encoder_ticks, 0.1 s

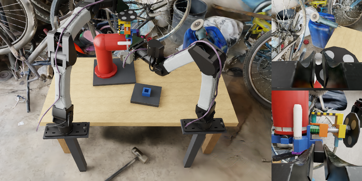R joints 47 98 48 53 6 -94, 383 -4 704, 76 65 4, -7 2 100, 19. L joints -20 115 118 -12 43 10, 495 30 829, 45 -89 -11, -89 -44 -6, 14. Camera -578 26 1402, 66 -3 -75, -4 -100 0
2577,3166,2593,2647,2117,982,19,1816,3356,3391,1911,2533,2157,14

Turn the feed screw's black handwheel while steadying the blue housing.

2577,3167,2601,2636,2114,981,0,1809,3359,3393,1901,2538,2163,0
